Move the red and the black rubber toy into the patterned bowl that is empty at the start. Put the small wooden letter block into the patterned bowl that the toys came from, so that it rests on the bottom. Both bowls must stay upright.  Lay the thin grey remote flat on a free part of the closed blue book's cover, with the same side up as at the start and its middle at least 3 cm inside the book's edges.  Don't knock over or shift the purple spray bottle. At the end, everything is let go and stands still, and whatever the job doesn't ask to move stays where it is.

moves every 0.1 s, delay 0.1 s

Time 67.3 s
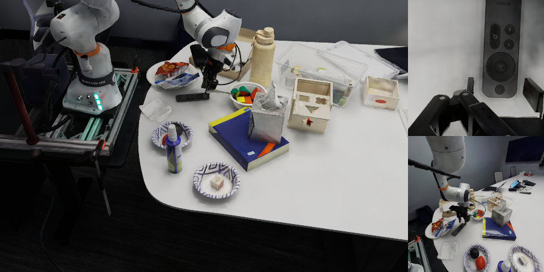C543 R501736562471596494484501599061e456584523

R497517507502502498500
R496518508502502498500
R497516508502503498500
R497513509502503498500
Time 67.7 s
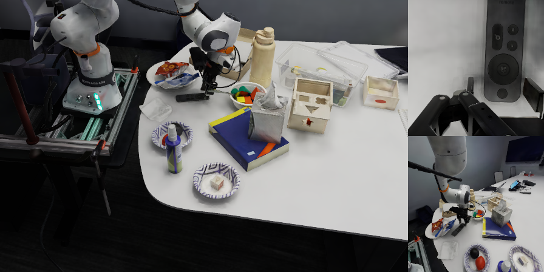C543 R501739562471596494484501599061e457585523

R498511509502503498500
R499509508501502498500
R500508508501502498500
R500508508501502498500
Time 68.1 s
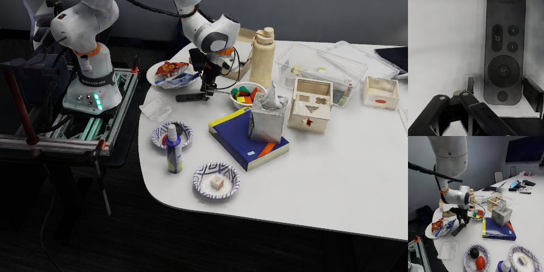C543 R500740562471596494484501599061e458586523

R499507507502502498500
R498505505
R498503502
hold
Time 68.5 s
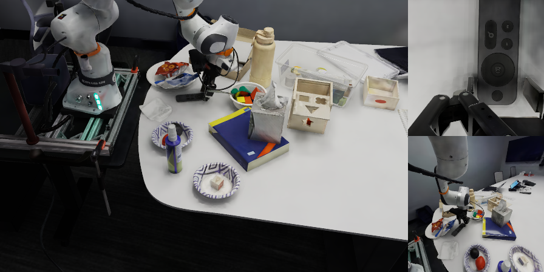C543 R500742564473596496486500599061e459587522

hold
R500498499
R500498499
R500498499
R500498498
R500498499
R500498499
R500498499
R500498499
R500498499500500500460
